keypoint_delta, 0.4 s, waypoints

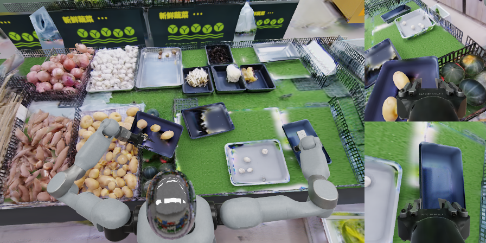R 743 1270 595, 33 87 36, 90 -40 15, 43. L -199 1204 588, 69 72 2, -31 33 -89, 35. Camera 1363, -1 85 53, 100 1 0

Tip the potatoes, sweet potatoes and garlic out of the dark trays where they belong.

R501500499494501501503499502 L462514487495501489503498496
